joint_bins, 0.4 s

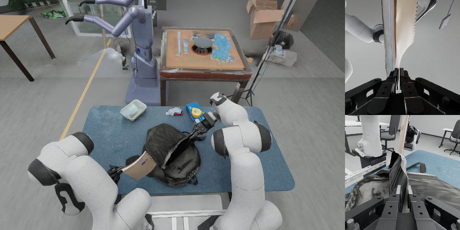R joints 19 38 -25 -101 60 74 157, 493 -62 181, -52 78 -35, 81 58 11, 9. L joints 48 42 14 -139 -45 43 -39, 229 326 249, 25 -73 64, 95 31 -2, 3. Camera -98 78 1133, 62 -1 -78, 2 -100 3

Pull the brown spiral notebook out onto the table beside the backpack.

128 128 128 128 128 128 128 1 131 136 129 151 109 117 109 0
